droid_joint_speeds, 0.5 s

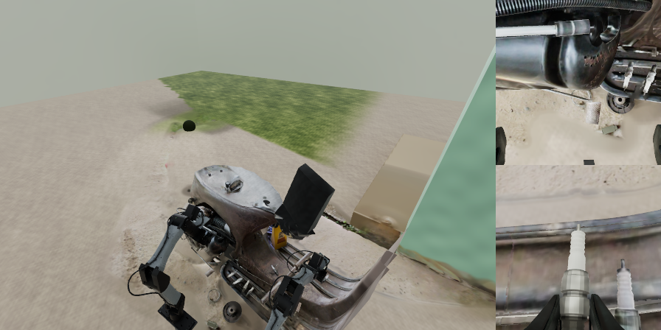R joints -5 142 112 -16 6 5, 635 -296 36, 68 -16 -72, -21 -98 1, 21. L joints 13 76 98 -84 7 12, 272 273 309, 48 -1 -88, -1 -100 1, 98. Camera -298 -414 1273, 71 48 -51, 56 -83 0

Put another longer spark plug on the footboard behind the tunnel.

[0.00, -0.01, -0.02, 0.01, 0.00, -0.01, 0.93, 0.00, 0.00, 0.00, 0.00, 0.00, 0.00, 0.00]
